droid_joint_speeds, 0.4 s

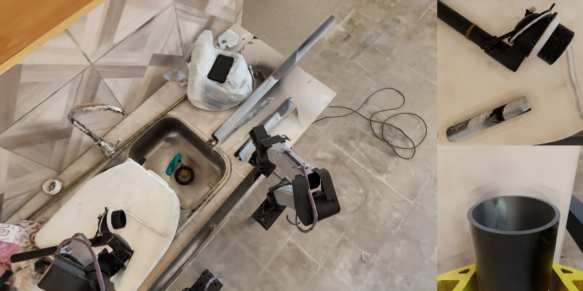R joints -27 70 30 -51 0 62, 136 -296 27, -2 2 -100, -100 -2 2, 40. L joints 12 76 98 -85 6 12, 270 267 323, 47 -1 -88, -3 -100 -1, 94. Camera 69 30 1071, 23 -25 -94, -74 -67 0

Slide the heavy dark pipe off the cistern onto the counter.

[-0.52, 0.22, 0.44, -0.20, 0.01, -0.54, 1.00, 0.00, 0.00, 0.00, 0.00, 0.00, 0.00, 0.00]
